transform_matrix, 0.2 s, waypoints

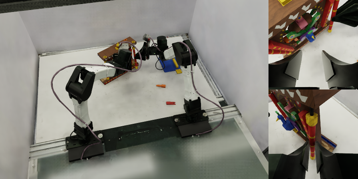R 478 -94 120, 31 94 -11, 93 -32 -15, 13. L 372 13 160, 84 -19 -51, -23 -97 0, 50. Camera -595 162 1148, 61 -14 -78, -22 -98 0
right matrix: 0.176 0.935 0.309 0.478 0.060 -0.323 0.944 -0.094 0.983 -0.148 -0.113 0.120; gripper: 0.013
left matrix: 0.491 -0.226 0.841 0.372 -0.118 -0.974 -0.193 0.013 0.863 -0.005 -0.505 0.160; gripper: 0.050

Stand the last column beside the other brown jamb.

right matrix: 0.159 0.934 0.319 0.481 0.056 -0.331 0.942 -0.095 0.986 -0.132 -0.105 0.124; gripper: 0.000
left matrix: 0.490 -0.224 0.842 0.372 -0.117 -0.975 -0.191 0.013 0.864 -0.005 -0.504 0.160
